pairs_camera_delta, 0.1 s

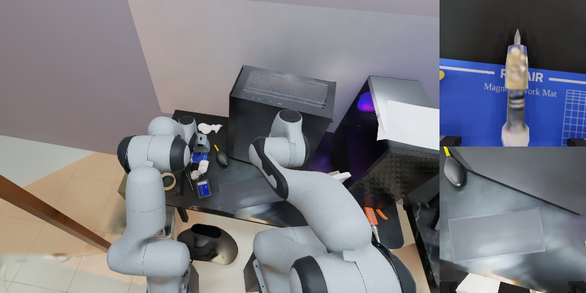R 216 61 985, -1 56 83, 100 -4 4, 78. L -154 36 1359, 1 57 82, 100 5 -4, 75. Camera 1159, -1 -56 -83

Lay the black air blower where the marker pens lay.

L: position x=+0 y=-6 z=-9 rotation rx=+0.1 ry=+0.0 rz=+0.0 grip=-1
